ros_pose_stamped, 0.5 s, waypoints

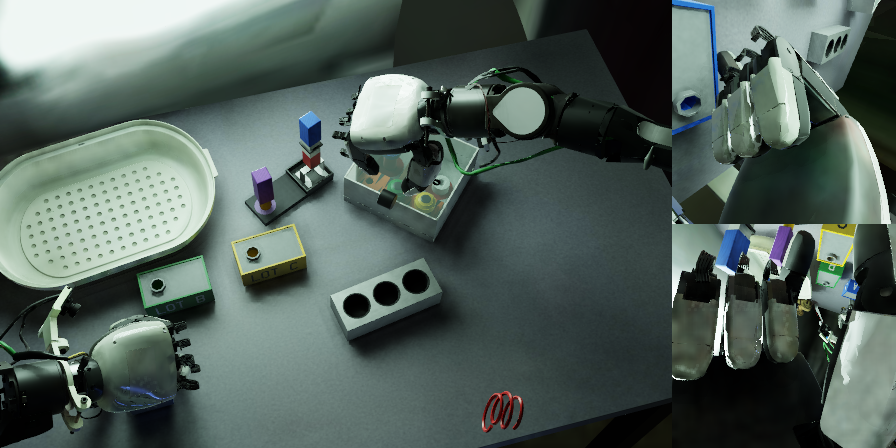R 496 -99 124, -31 38 -87, -76 -64 -1, 33, tips 41 102 69, 45 44 74, 24 75 5, 38 73 -10, 51 70 -25. L 401 263 27, 1 -1 -100, -8 -100 1, 68, tips 32 -116 78, 34 -22 81, 22 -73 12, 37 -72 -1, 51 -71 -14. Camera -18 164 1008, 46 -17 -87, -35 -94 0
right_pose: {position: {x: 0.4964, y: -0.0992, z: 0.1238}, orientation: {x: -0.877, y: 0.406, z: 0.231, w: 0.112}}
right_gripper: {position: 0.0331}
right_thumb: {thumb_x: 0.0413, thumb_y: 0.1024, thumb_z: 0.0690}
right_index: {index_x: 0.0451, index_y: 0.0440, index_z: 0.0739}
right_middle: {middle_x: 0.0241, middle_y: 0.0750, middle_z: 0.0049}
right_ring: {ring_x: 0.0380, ring_y: 0.0726, ring_z: -0.0099}
right_little: {little_x: 0.0508, little_y: 0.0695, little_z: -0.0254}
left_pose: {position: {x: 0.4008, y: 0.2635, z: 0.0272}, orientation: {x: 0.999, y: -0.039, z: 0.003, w: 0.003}}
left_gripper: {position: 0.0678}
left_thumb: {thumb_x: 0.0317, thumb_y: -0.1158, thumb_z: 0.0781}
left_index: {index_x: 0.0339, index_y: -0.0222, index_z: 0.0812}
left_middle: {middle_x: 0.0220, middle_y: -0.0728, middle_z: 0.0122}
left_ring: {ring_x: 0.0370, ring_y: -0.0720, ring_z: -0.0006}
left_little: {little_x: 0.0514, little_y: -0.0706, little_z: -0.0138}

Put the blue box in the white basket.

right_pose: {position: {x: 0.4961, y: -0.0992, z: 0.1240}, orientation: {x: -0.877, y: 0.406, z: 0.234, w: 0.109}}
right_gripper: {position: 0.0390}
right_thumb: {thumb_x: 0.0414, thumb_y: 0.1017, thumb_z: 0.0688}
right_index: {index_x: 0.0451, index_y: 0.0446, index_z: 0.0737}
right_ring: {ring_x: 0.0381, ring_y: 0.0727, ring_z: -0.0098}
left_pose: {position: {x: 0.3998, y: 0.2626, z: 0.0202}, orientation: {x: 0.999, y: -0.036, z: 0.007, w: 0.001}}
left_gripper: {position: 0.0737}
left_thumb: {thumb_x: 0.0319, thumb_y: -0.1146, thumb_z: 0.0780}
left_index: {index_x: 0.0342, index_y: -0.0234, index_z: 0.0811}
